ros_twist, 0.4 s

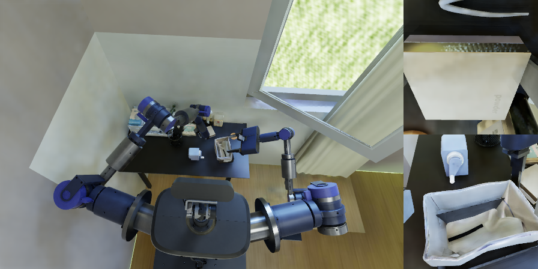R 437 -133 161, 7 82 -57, 100 -9 0, 89. L 580 15 26, 12 -23 -97, 89 45 0, 75. Camera -174 -6 1301, 50 3 -86, 7 -100 0

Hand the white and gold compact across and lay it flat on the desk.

right_twist: {linear: {x: -0.006, y: 0.118, z: -0.013}, angular: {x: 0.00, y: 0.00, z: 0.00}}
right_gripper: {position: 0.090}
left_twist: {linear: {x: -0.042, y: 0.001, z: 0.208}, angular: {x: 0.01, y: -0.01, z: -0.06}}
left_gripper: {position: 0.064}
